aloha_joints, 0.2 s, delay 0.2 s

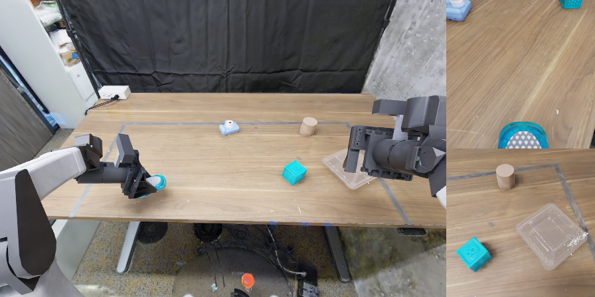R joints -11 73 71 -41 0 0, 333 -313 222, 73 -14 -67, -18 -98 1, 73. L joints 18 104 71 -42 55 69, 379 253 78, 39 -73 -56, -86 -50 4, 48. Camera 12 11 625, 69 2 -72, 2 -100 -1
[0.313, 1.822, 1.242, -0.726, 0.952, 1.203, 0.65, -0.185, 1.266, 1.244, -0.709, 0.001, -0.005, 0.98]

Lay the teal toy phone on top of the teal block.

[0.154, 1.690, 1.161, -0.503, 0.874, 0.879, 0.06, -0.255, 1.267, 1.244, -0.708, 0.001, -0.005, 0.98]
